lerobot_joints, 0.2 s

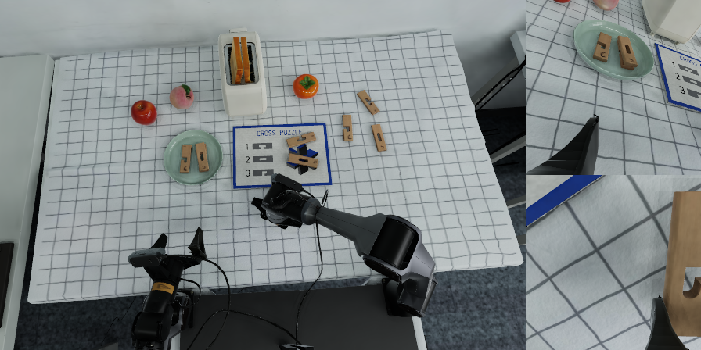R joints 55 116 -80 -1 58 89, 217 19 36, -1 -1 -100, -51 -86 1, 28. L joints -7 2 -1 -7 27 -18, 167 266 133, 89 -16 -43, 1 -93 37, 100. Camera 42 58 974, 31 -1 -95, -6 -100 -1
{"right_j1.pos": 55.2, "right_j2.pos": 115.7, "right_j3.pos": -80.3, "right_j4.pos": -1.4, "right_j5.pos": 58.5, "right_j6.pos": 89.4, "right_grip.pos": 28, "left_j1.pos": -6.5, "left_j2.pos": 1.8, "left_j3.pos": -1.1, "left_j4.pos": -6.5, "left_j5.pos": 27.0, "left_j6.pos": -18.2, "left_grip.pos": 100}

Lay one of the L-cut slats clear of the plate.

{"right_j1.pos": 55.2, "right_j2.pos": 116.4, "right_j3.pos": -78.7, "right_j4.pos": -1.8, "right_j5.pos": 55.9, "right_j6.pos": 89.8, "right_grip.pos": 0, "left_j1.pos": -6.5, "left_j2.pos": 1.8, "left_j3.pos": -1.1, "left_j4.pos": -6.5, "left_j5.pos": 27.0, "left_j6.pos": -18.2, "left_grip.pos": 100}
